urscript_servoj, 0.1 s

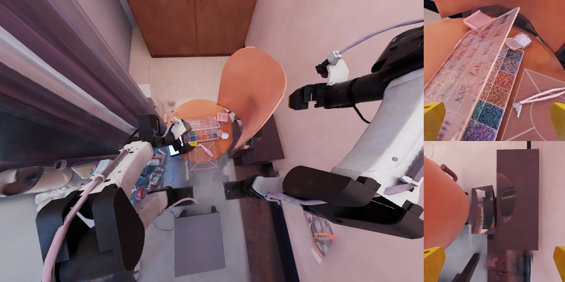R joints -40 90 108 -87 -17 -37, 278 -346 313, 46 1 -89, 1 -100 -1, 94. L joints 4 81 35 -20 53 57, 272 69 100, 31 -77 -56, -91 -40 5, 91. Camera 63 15 631, 30 -9 -95, -11 -99 6
servoj([-0.6965, 1.5718, 1.8864, -1.5187, -0.3045, -0.6449]) # right
rq_move(0) # right
servoj([0.0738, 1.4092, 0.6055, -0.3489, 0.9199, 0.9917]) # left
rq_move(7) # left

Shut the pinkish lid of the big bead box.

servoj([0.0136, 1.3348, 0.5293, -0.3137, 0.7586, 0.9080]) # left
rq_move(5) # left
